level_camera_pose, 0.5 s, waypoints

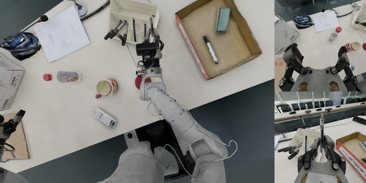R -70 596 171, -3 2 100, 100 5 3, 10. L -637 452 -153, -12 59 80, 99 2 14, 120. Camera 771, -21 97 -12, 98 21 0
R482649293497502600600505503010 L341613212488559580599502514120

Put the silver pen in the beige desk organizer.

R472651293509497600600503491000
